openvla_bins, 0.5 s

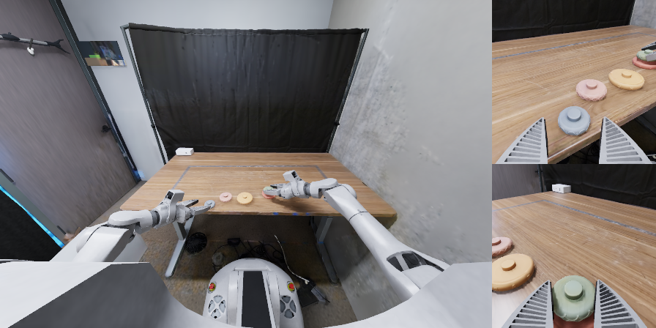R 137 148 838, -61 13 78, 71 -36 61, 60. L -225 208 727, 44 6 90, 87 24 -44, 76. Base. Camera 588, -1 -87 -49

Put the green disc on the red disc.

130 133 129 127 129 128 103 128 128 128 128 128 128 161 128 128 128
